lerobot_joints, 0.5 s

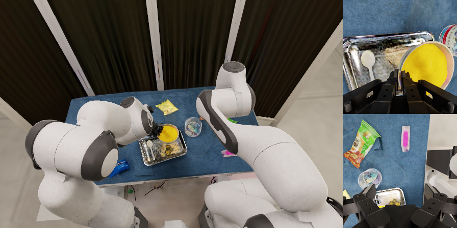R joints 1 -41 1 -153 0 112 46, 329 -243 315, 0 -1 -100, -100 -2 0, 85. L joints -17 0 -8 -151 -40 155 -41, 399 46 115, 2 -31 -95, 11 -94 31, 5. Camera -155 -12 1101, 57 -2 -82, -8 -100 -3
{"right_j1.pos": 0.8, "right_j2.pos": -41.4, "right_j3.pos": 0.6, "right_j4.pos": -153.1, "right_j5.pos": -0.4, "right_j6.pos": 111.8, "right_j7.pos": 45.7, "right_grip.pos": 100, "left_j1.pos": -17.2, "left_j2.pos": 0.0, "left_j3.pos": -7.6, "left_j4.pos": -151.4, "left_j5.pos": -39.9, "left_j6.pos": 155.2, "left_j7.pos": -40.5, "left_grip.pos": 6}

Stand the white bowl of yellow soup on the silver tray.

{"right_j1.pos": 0.8, "right_j2.pos": -41.4, "right_j3.pos": 0.6, "right_j4.pos": -153.1, "right_j5.pos": -0.4, "right_j6.pos": 111.8, "right_j7.pos": 45.7, "right_grip.pos": 100, "left_j1.pos": -19.6, "left_j2.pos": 3.5, "left_j3.pos": -10.1, "left_j4.pos": -152.0, "left_j5.pos": -47.2, "left_j6.pos": 160.8, "left_j7.pos": -38.2, "left_grip.pos": 0}
